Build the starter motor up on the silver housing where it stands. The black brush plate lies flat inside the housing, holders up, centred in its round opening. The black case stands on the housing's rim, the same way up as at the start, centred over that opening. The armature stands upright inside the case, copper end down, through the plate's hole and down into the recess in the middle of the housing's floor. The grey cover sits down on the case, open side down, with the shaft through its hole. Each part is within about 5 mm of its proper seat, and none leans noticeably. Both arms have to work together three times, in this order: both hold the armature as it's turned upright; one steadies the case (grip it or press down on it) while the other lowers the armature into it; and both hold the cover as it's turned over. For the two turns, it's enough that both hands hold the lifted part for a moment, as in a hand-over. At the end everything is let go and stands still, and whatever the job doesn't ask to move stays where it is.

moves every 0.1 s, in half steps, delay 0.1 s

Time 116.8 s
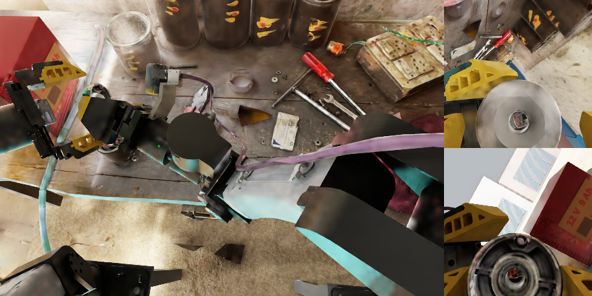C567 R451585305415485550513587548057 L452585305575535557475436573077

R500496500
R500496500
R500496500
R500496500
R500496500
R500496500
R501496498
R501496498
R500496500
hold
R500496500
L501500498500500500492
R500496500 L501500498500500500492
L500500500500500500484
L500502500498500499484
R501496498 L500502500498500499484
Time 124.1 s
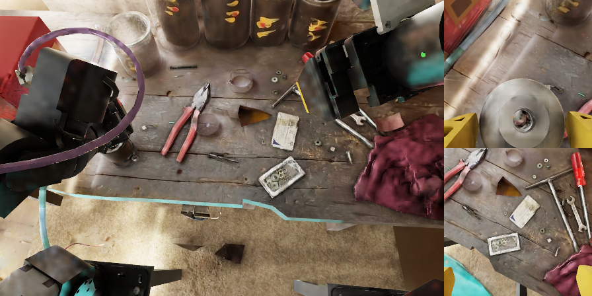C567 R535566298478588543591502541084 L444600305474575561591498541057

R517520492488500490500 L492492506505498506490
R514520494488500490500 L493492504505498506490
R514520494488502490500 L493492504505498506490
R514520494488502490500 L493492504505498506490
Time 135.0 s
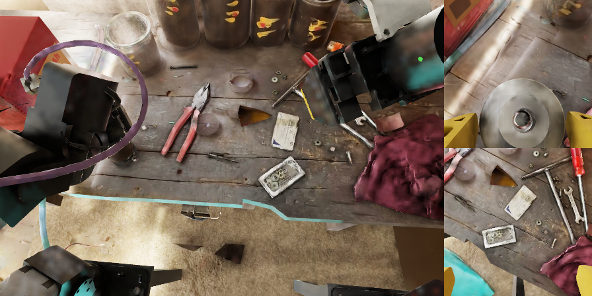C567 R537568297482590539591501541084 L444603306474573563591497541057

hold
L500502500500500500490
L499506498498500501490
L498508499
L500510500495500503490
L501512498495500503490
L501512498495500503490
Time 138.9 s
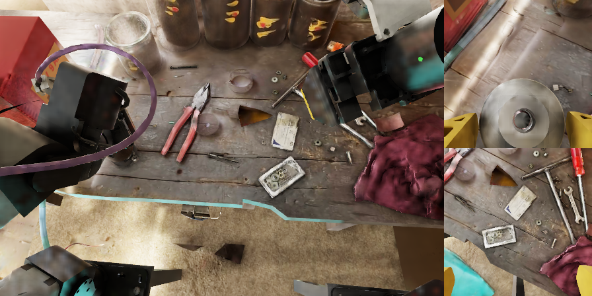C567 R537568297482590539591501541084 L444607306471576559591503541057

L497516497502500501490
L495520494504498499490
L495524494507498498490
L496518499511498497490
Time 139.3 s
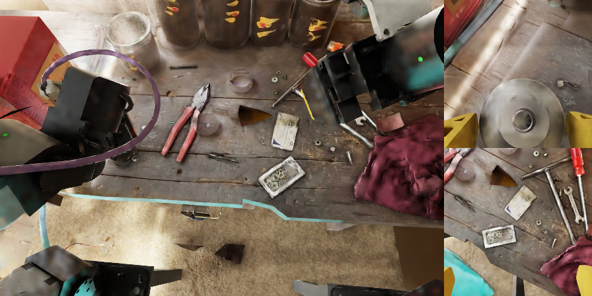C567 R537568297482590539591501541084 L443610304471576557591504541057

L496512501514498496490
L498510501512498495490
L497508503511498497490
L499508504509498498490
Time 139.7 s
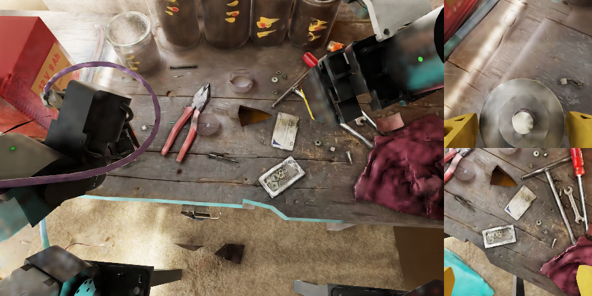C567 R537568297482590539591501541084 L443613304472575560591502541057

L499508504507498498490
L499504504507498498490
L497504503507498498490
L498504501507498498490
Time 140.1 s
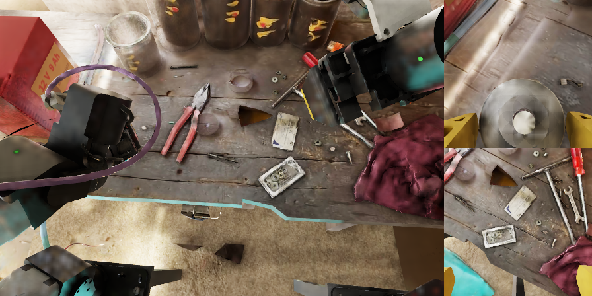C567 R537568297482590539591501541084 L443613304472575560591501541057

L498504501506498500490
hold
L498504501
hold
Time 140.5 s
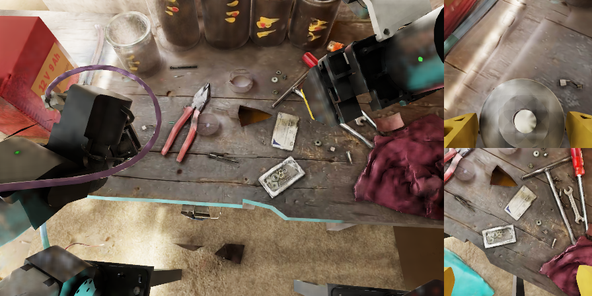C567 R537568297482590539591501541084 L443613304472574561591501541057

L498504501
L498504499
L498502499
L498502499
hold
L498502499
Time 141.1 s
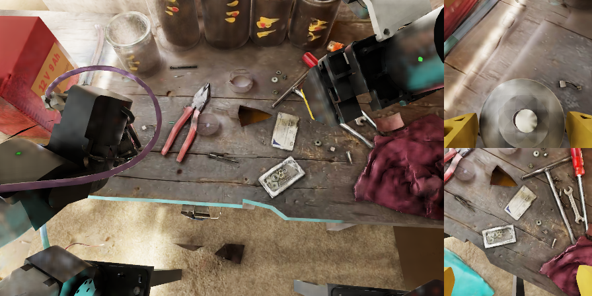C567 R537568297482590539591501541084 L443613305472574561591501541057

L496502499
L496502499
L498502499
hold
L496502499
L496502499
L498502499
L499502498
L497502497
L496502499
L498502499
L499502498
L497502497502498499521
L497502497502498499521
L497504497502498499515
L498502499
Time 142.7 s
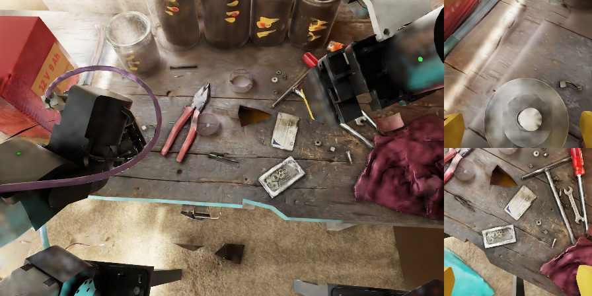C567 R537568297482590539591501541084 L443613305472574561591501541077

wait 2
L499492498
L499484496
L502460492
L504440487
L508418481
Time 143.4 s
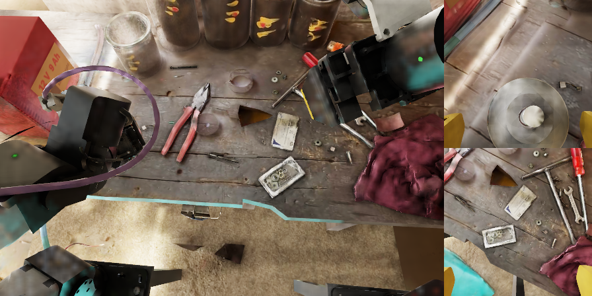C567 R537568297482590539591501541084 L443611304472573562591500542077

L507406475
L506416464
L502426457493498504500
L496448457492498506500
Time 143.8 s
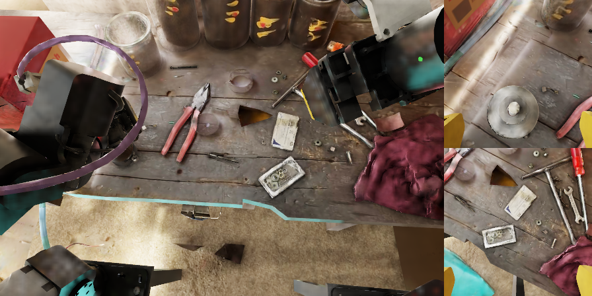C567 R537568297482590539591501541084 L447596302474572565591496540077

L492460462492496506500
L488476471493496504500
L489484480495496503500
L489488486
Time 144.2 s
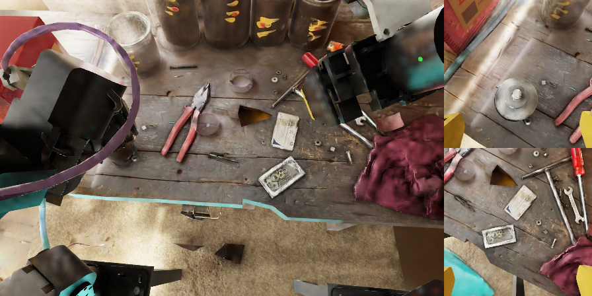C567 R537568297482590539591501541084 L447592299473573563591498541077

L493488489
L494488492
L494486492
L495486494
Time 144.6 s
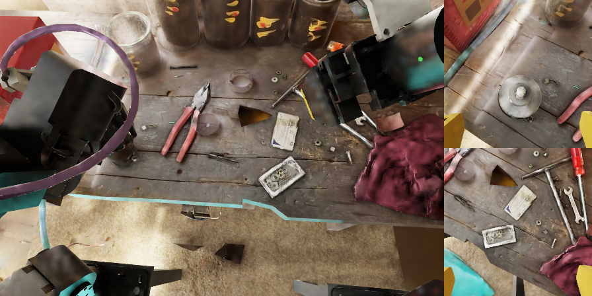C567 R537568297482590539591501541084 L446593299472573562591499541077

L495486494
L495486494
L495486494
L495486494
L495488494
L497492495
L497496497
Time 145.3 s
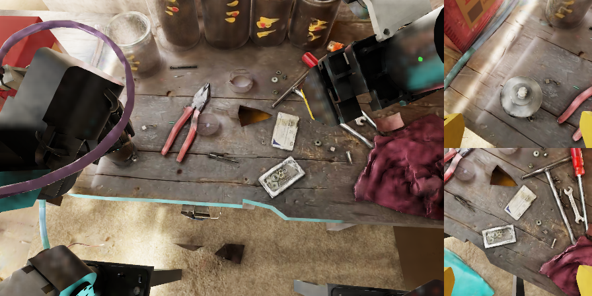C567 R537568297482590539591501541084 L446591298472573562591499542077

hold
hold
hold
hold
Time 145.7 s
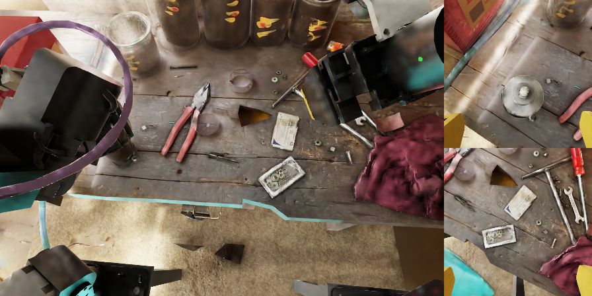C567 R537568297482590539591501541084 L446591298472573562591500542077

hold
hold
hold
hold
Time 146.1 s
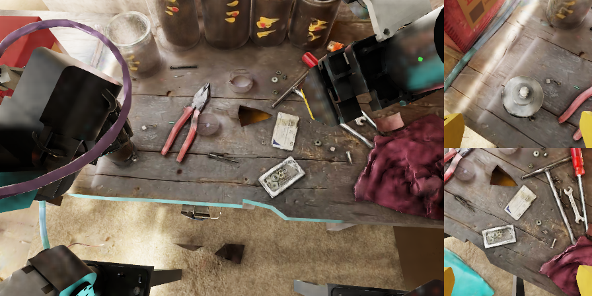C567 R537568297482590539591501541084 L446591298472573562591499542077

hold
hold
hold
hold
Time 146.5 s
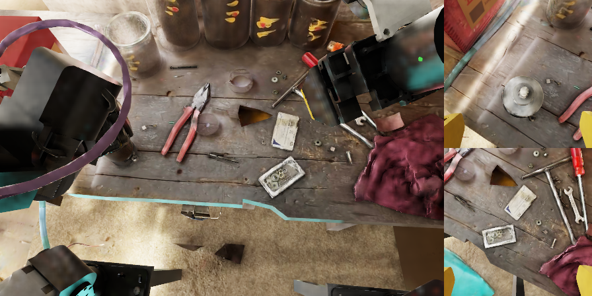C567 R537568297482590539591501541084 L446591298472573562591499542077

hold
hold
hold
hold
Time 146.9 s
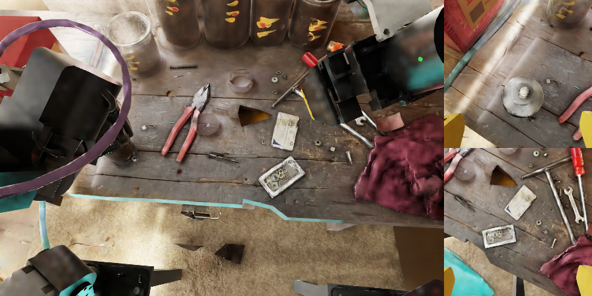C567 R537568297482590539591501541084 L446591298472573562591499542077

done
